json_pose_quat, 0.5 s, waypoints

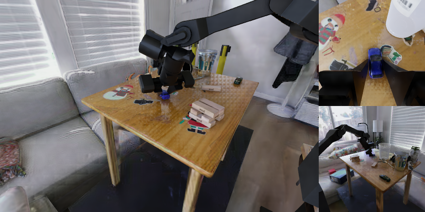R 576 89 16, 42 -30 -86, -61 -80 -1, 30. Camera 306 515 264, 48 -71 -52, -83 -56 0
{"arm": {"position": [0.576, 0.089, 0.016], "rotation": [0.079, 0.913, -0.310, 0.255], "gripper": 0.030}}

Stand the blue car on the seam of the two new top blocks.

{"arm": {"position": [0.547, 0.098, 0.079], "rotation": [0.066, 0.930, -0.250, 0.262], "gripper": 0.023}}
